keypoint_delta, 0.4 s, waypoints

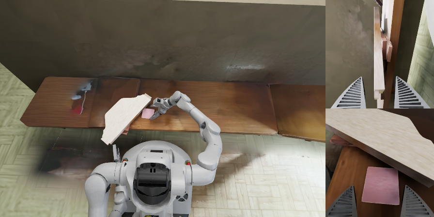R -65 1311 644, -62 79 2, 4 0 100, 106. L -317 1299 341, -25 5 97, 6 100 -4, 71. Camera 1349, 2 89 46, 100 -2 0

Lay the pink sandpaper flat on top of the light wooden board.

R487514503501499496502500505 L500500500500505500500496500
